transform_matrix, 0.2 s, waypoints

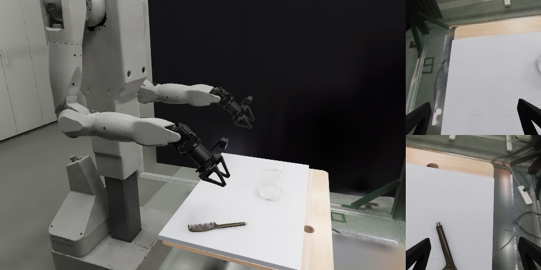R 614 -269 227, 77 -2 -64, 9 -99 13, 89. L 591 307 249, 77 10 -63, 1 -99 -16, 90. Base. Camera 844 -1145 715, -31 89 -34, 94 33 0
right matrix: 0.634 0.090 0.768 0.614 0.159 -0.987 -0.015 -0.269 0.756 0.132 -0.641 0.227; gripper: 0.089
left matrix: 0.635 0.008 0.773 0.591 -0.115 -0.988 0.105 0.307 0.764 -0.156 -0.626 0.249; gripper: 0.090
base: 0.000 0.000 0.000

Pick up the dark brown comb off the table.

right matrix: 0.704 0.234 0.671 0.618 0.254 -0.965 0.071 -0.253 0.664 0.120 -0.738 0.173
left gripper: 0.089
